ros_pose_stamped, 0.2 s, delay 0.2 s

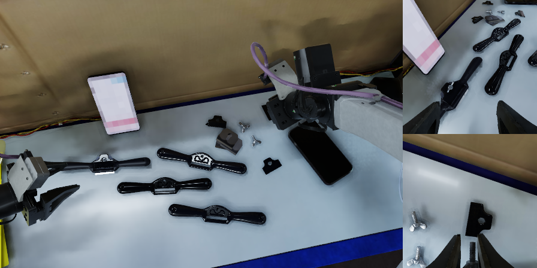R 449 -187 64, 47 16 -87, 34 -94 1, 14. L 353 269 111, 36 -82 -44, -92 -40 1, 49. Camera 112 50 739, 41 -8 -91, -19 -98 0
right_pose: {position: {x: 0.4486, y: -0.1870, z: 0.0639}, orientation: {x: -0.951, y: -0.170, z: -0.257, w: 0.039}}
right_gripper: {position: 0.0139}
left_pose: {position: {x: 0.3535, y: 0.2685, z: 0.1107}, orientation: {x: 0.711, y: -0.463, z: 0.441, w: 0.292}}
left_gripper: {position: 0.0492}

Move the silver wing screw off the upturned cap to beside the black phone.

right_pose: {position: {x: 0.4140, y: -0.1841, z: 0.0380}, orientation: {x: -0.956, y: -0.164, z: -0.240, w: 0.045}}
right_gripper: {position: 0.0094}
left_pose: {position: {x: 0.3535, y: 0.2685, z: 0.1106}, orientation: {x: 0.711, y: -0.464, z: 0.441, w: 0.292}}
left_gripper: {position: 0.0494}
